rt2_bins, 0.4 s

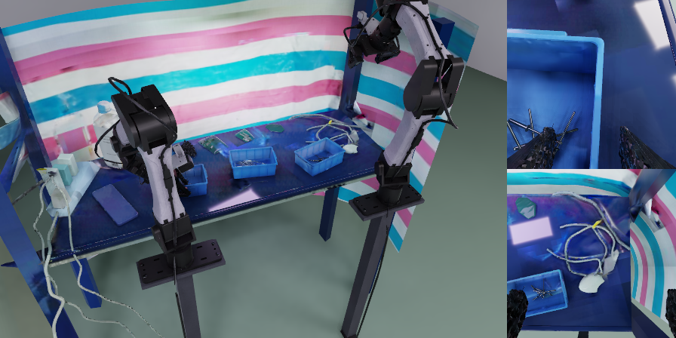R 277 -350 311, 51 2 -86, 0 -100 -2, 94. L 231 237 33, -3 -69 -72, -100 6 -1, 44. Camera -679 386 842, 72 -29 -63, -37 -93 1

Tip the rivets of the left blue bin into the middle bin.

0 128 128 128 128 128 128 0 128 128 128 128 127 128 148
